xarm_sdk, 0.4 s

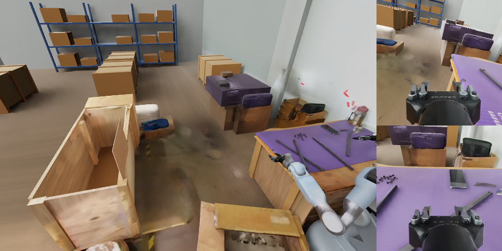R 546 -474 749, 83 1 -56, 3 -100 2, 55. L 539 416 713, 93 -9 -37, -1 -98 20, 56. Camera -421 1371 1718, 83 -18 -53, -22 -98 0
right.set_servo_cartesian([546.1, -473.6, 748.7, 177.6, -55.9, 3.7])
right.set_gripper_position(454)
left.set_servo_cartesian([539.4, 415.8, 713.3, 151.0, -65.3, 25.8])
left.set_gripper_position(460)

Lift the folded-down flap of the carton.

right.set_servo_cartesian([547.8, -467.7, 734.8, 177.6, -57.2, -10.7])
right.set_gripper_position(455)
left.set_servo_cartesian([439.7, 488.4, 675.6, 145.1, -55.9, 42.8])
left.set_gripper_position(454)
